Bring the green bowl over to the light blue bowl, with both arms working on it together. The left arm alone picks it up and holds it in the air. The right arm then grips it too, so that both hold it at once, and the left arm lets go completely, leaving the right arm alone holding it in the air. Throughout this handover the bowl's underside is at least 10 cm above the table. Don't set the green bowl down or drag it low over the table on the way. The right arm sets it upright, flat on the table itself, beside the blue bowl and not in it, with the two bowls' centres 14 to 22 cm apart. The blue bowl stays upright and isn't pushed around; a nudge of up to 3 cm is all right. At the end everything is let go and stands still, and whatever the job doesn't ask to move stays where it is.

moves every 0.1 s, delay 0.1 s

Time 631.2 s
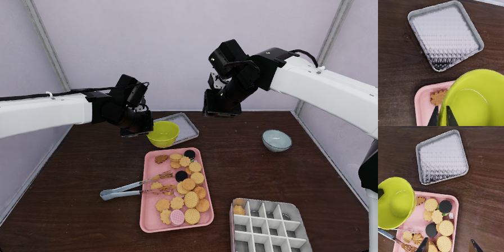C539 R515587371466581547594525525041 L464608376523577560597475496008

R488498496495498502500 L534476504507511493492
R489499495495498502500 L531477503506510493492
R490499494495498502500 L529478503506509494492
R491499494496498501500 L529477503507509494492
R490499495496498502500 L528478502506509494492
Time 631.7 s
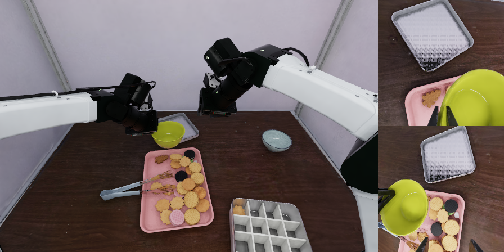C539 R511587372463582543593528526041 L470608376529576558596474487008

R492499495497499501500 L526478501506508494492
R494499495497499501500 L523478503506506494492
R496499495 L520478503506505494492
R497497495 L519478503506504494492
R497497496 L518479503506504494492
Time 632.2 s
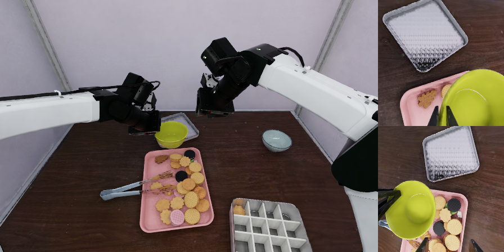C539 R510587372463583541592528526041 L472608376531576557595474483008

R497497496 L518479503506504494492
R497497497 L516480503505503494492
R498500497 L512485503504502495492
R499501499 L506491503503501497492
L501496502
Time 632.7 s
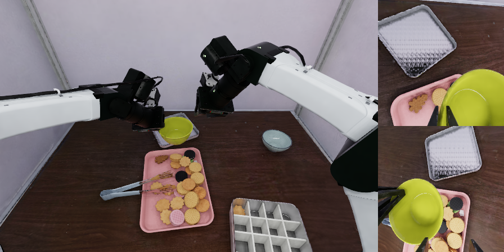C539 R509586370461583540592530527041 L477603377537572558593470478008

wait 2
L498501499
L498501499
L498501499
L498501499
L498501499
L498501499
L498501499
L498501499
L498501499
L498501499
hold
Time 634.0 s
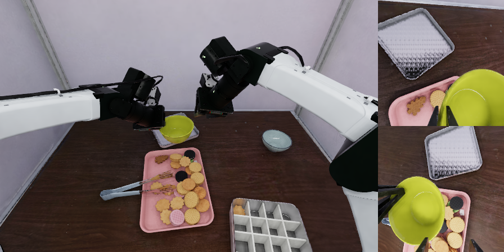C539 R509587370462583540592530526041 L477602377538571559593470478008

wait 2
L499498500
L500498500
R495512505 L500498500
R491522509500500499500 L499498500
R489530513 L499498500
R491531511 L500498500
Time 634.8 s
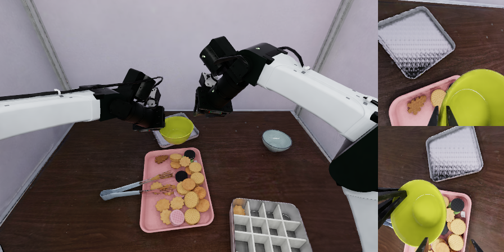C539 R508587372461582541591530527041 L477603377537572559593470478008

R492532509498500497500 L500498500
R492527508
R492523508
R493520508
R493518507
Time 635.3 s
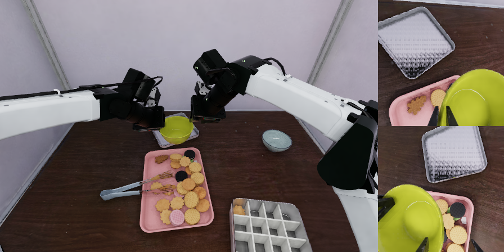C539 R505596375462584539592529526041 L477603377537572559593470478008

R494516506
R494515506
R495516505
R495516505
R496513504
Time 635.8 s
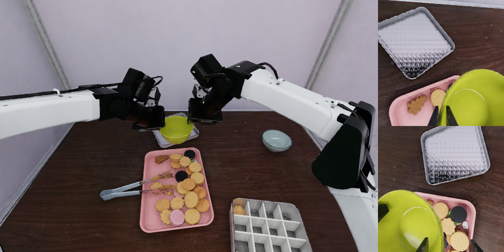C539 R503599376462584540592529526041 L477603377537572559593470478008

R497512502
R498511501
R499509501
R499509501
R499509501
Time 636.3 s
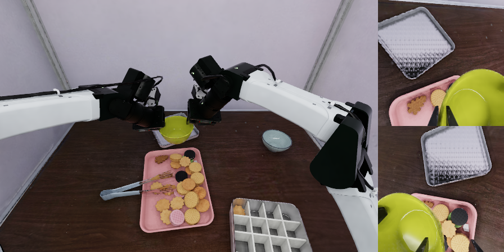C539 R502600377462583540592530526041 L477603377537572559593470478008

R500509500
R500510500
R501507499
R500503500
hold
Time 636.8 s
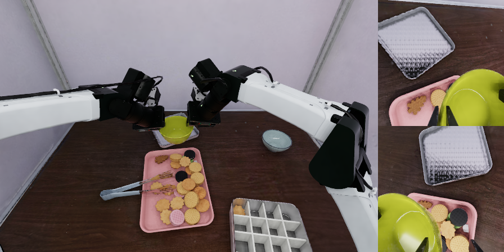C539 R502602377462584539592529526041 L477603377537572559593470478008

hold
hold
R500499500500500500460
R500499500500500500460
R500499500500500500478
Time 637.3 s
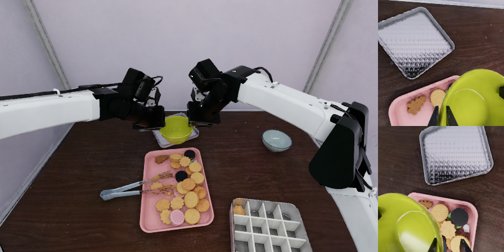C539 R501602377461584539592530527015 L477603377538572559593470477008

R505501501500501498495
R505501501500501498495
R505501501500501498495
R505501501
R505501501
R505501501
R504501500
R504501500
R504501501
R504501501
R504501500
R504501501
R503501501
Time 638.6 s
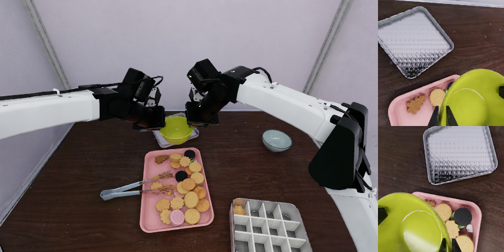C539 R501602376461583539591530527006 L478603377538572558592470477008

R503501501
R503501501
R503501501
R503501501
R502501501
R503501501
R502501501
R502501501
R502501501
R502501501
R502502500
R501502500
R501502500
R501502500
R501502500
R501502500 L499501500499499500533
R501502500 L499501501500499500533
L499501500500499500527
R489496498499497506495 L500502499
R482493496499495509495 L501502498
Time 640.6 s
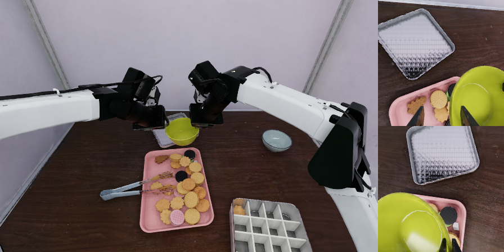C539 R506604377470586541595522523006 L477602377537571560593470478039

R482492496499495509495 L501502498
R483492496500496508495 L498488499
R486492497500496507495 L495474500
R489494497500497505495 L490460499
R494495498500498503495 L487453498
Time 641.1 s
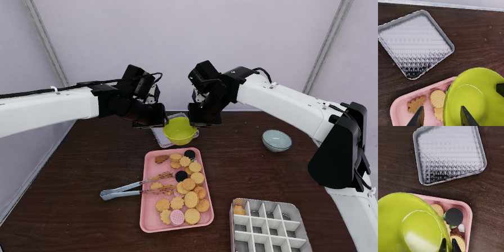C539 R503603377465585540593526525006 L477598378537571560593470478039

R497496498 L483461495
R511496500500502501495 L476466488497503502500
R524497502501505500495 L472467481497503502500
R529495501501506500495 L473470480497504502500
R539480505503509502495 L476471481498503501500
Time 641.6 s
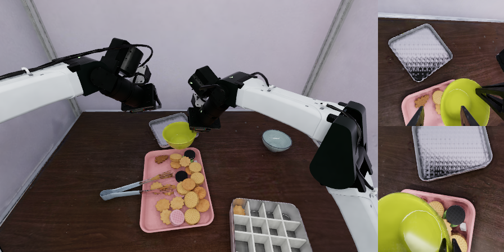C539 R504609376466587536593526525006 L471584377536571561593470480039

R544467511507511505495 L480475483499504500500
R549466511507512505495 L482481484498504501500
R551471510507513505495 L487488487498504501500
R549476510506513504495 L493492491498503500500
R549482508505513503495 L497495493499503500500
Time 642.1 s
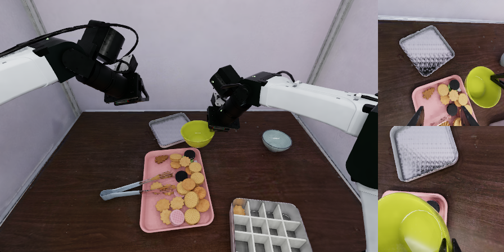C539 R521607377469586540595527516006 L464576374536571560593470480039

R548486508504513503495 L499497494499503500500
R550489508504513503495 L499496495500503499500
R549491508505513503495 L500495496500503499500
R547497508505513502495 L499495496
R544502507505512502495 L499496497
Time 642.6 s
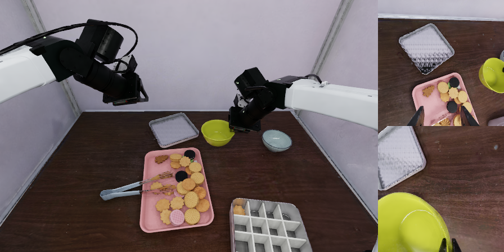C539 R539609378474586544596528503006 L464576373537572559593470479039

R541506507505512502495 L499498499
R536513507505513502495
R531517508506513502495
R526519509506513502495
R521522510507511502495
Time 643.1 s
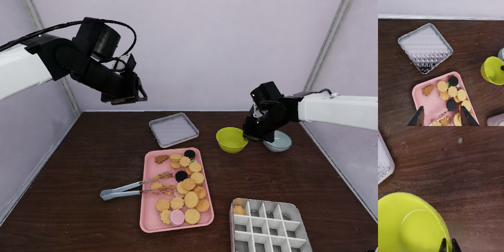C539 R552620377479587545596528491006 L463575372538571559592469477039

R517519512507509502495
R513517512507507501495
R511515512506506501495
R509511511505506500495
R509514509503505500495
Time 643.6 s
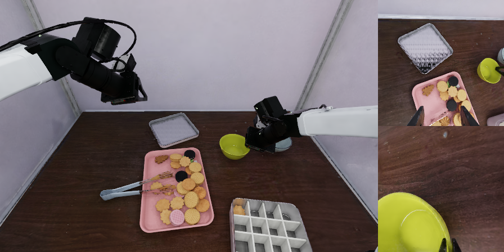C539 R556629378479584550594531488006 L463575372538571559592469477039

R509515507502505499495
R509517505501505499495
R509516504500505498495
R509515504500505498495
R509514504500505498495
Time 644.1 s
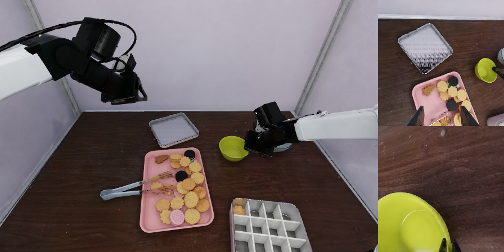C539 R556633379479583552594532488006 L463575372538571559592469477039

R509514503500505498495
R509514503500504498495
R510511503500504498495
R510509502500504498495
R510509501499504497495
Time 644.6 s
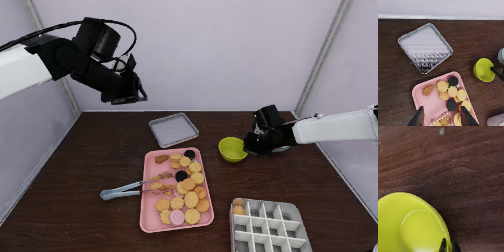C539 R556636380478582553594533488006 L463575372538571559592469477039

R510509500498504497495
R511509500498504497495
R511509500498504497495
R510509500498504497495
R509509499498504497495
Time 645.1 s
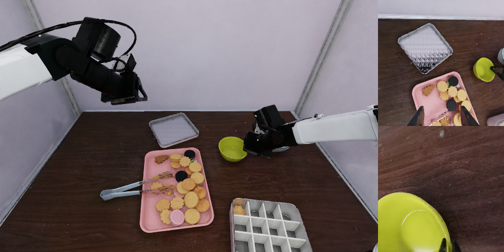C539 R556636380478581554594533488006 L463575372538571559592469477039

R508509498497503497495
R508509498497503497495
R508509497497502497495
R507509497497502497495
R507508497498502497537
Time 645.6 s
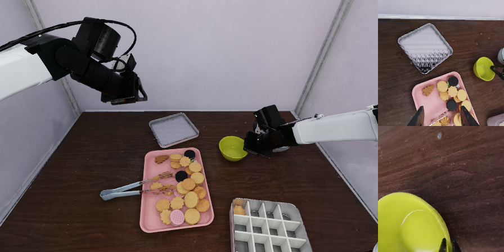C539 R556636381479581554593534486006 L463575372538571559592469477039

R507508497497501497537
R505507496498501497529
R500499498
R496492500
R495491500502498502500
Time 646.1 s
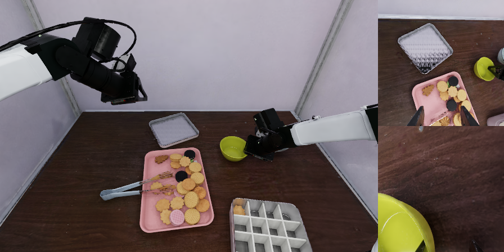C539 R560640380484584552594529482042 L463575372538571559592469477039

R495492500501498502500
R497477500
R499463500
R502440497502498502500
R505420498504498502500
R508418494505498503500
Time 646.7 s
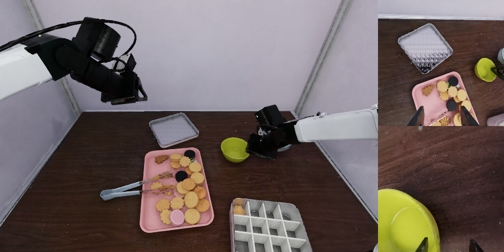C539 R561634378485585550594527481042 L463575372538571559592469477039

R511427487503499502500
R508457486
R504479490
R500491497
R498492501
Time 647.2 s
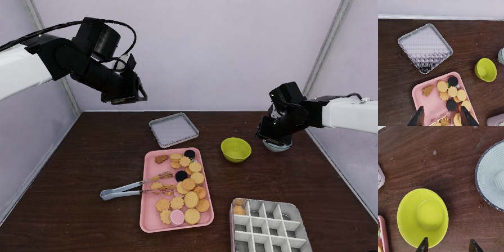C539 R564615374485584552594528482042 L463575372538571559592469477039

R497489505502498502500
R496488506503498502500
R497489507503498502500
R498491506503499502500
R499495503
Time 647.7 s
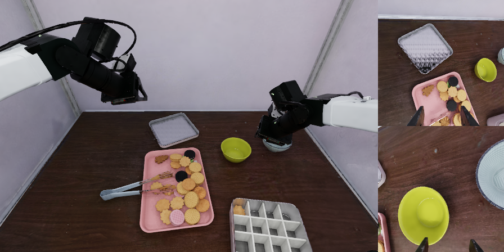C539 R564614374484584552594529483042 L463575372538571559592469477039

R499497502
R499498501
R499498501
R499498501
R499498501
R499498501
hold
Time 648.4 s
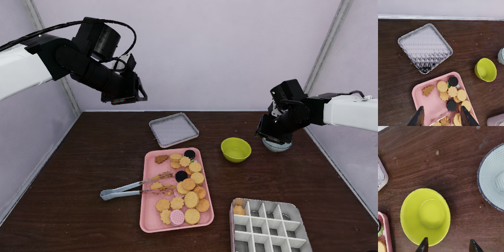C539 R564613374483583553594530484042 L463575372538571559592469477039

hold
hold
hold
hold
hold
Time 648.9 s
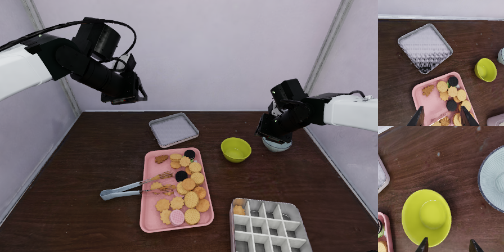C539 R563613375482583553594530484042 L463575372538571559592469477039

hold
hold
hold
hold
hold
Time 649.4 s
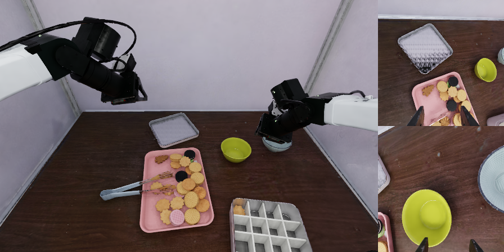C539 R563612375482583553594530484042 L463575372538571559592469477039

hold
hold
hold
hold
hold
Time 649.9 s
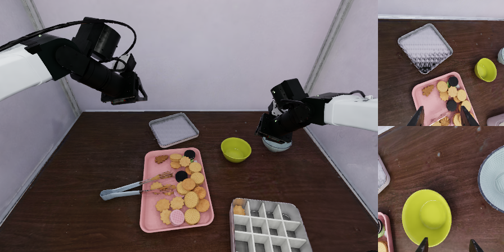C539 R563612375482583553594530484042 L463575372538571559592469477039

hold
hold
hold
hold
hold
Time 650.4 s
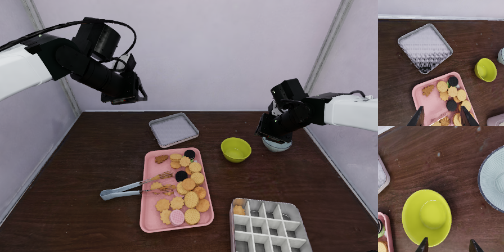C539 R563612375482583553594530484042 L463575372538571559592469477039

done
